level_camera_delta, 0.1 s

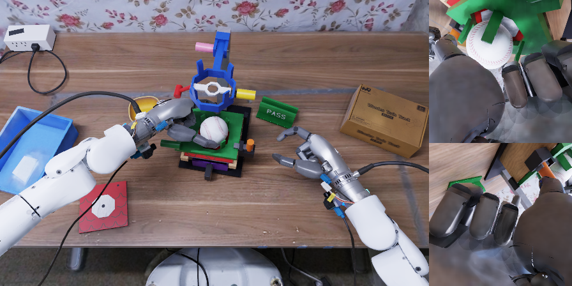R 153 734 363, -86 44 26, -32 -7 -94, 38, tips -49 -137 236, -47 -185 236, -19 -143 134, -1 -140 129, 18 -149 122. L -14 726 410, 70 71 -13, 7 12 99, 86, tips -72 116 227, -73 218 226, -29 149 127, -8 150 123, 8 157 114. Camera 863, -1 89 46, 100 1 0

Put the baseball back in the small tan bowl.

R500500500500500500503t500500500i500500500 L499506500501500506502t500500500i500500500
